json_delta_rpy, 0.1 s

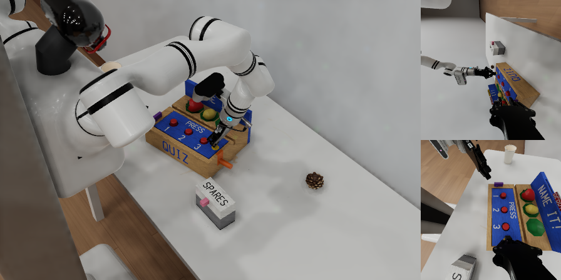R 370 -49 87, -6 37 -93, 99 17 0, 0. L 269 153 129, 71 -67 -23, -5 28 -96, 27. Camera -260 -773 1032, 46 55 -70, 76 -65 0

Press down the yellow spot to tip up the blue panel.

{"right": {"position": {"x": 0.2, "y": 0.5, "z": -2.9}}, "left": {"position": {"x": 0.3, "y": 0.3, "z": 0.4}, "grip": 0.41}}
